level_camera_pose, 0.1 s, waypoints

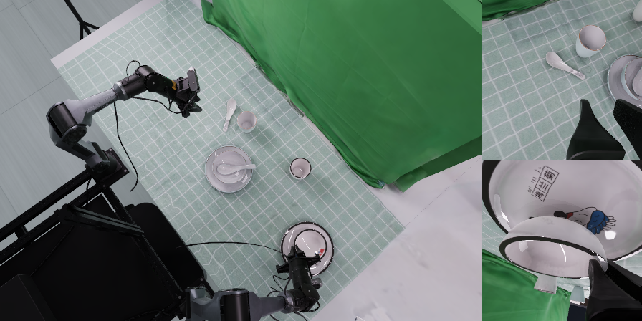R 182 1260 26, 0 77 63, -94 22 -26, 7. L -152 1131 504, 54 84 0, 18 -12 -98, 33. Camera 1318, 0 97 26, 100 0 0
R546815257500577563406522474007 L462783376554584500518488402033

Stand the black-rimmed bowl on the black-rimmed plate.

R545817256498577563406520472028 L467785376552585500512493401038
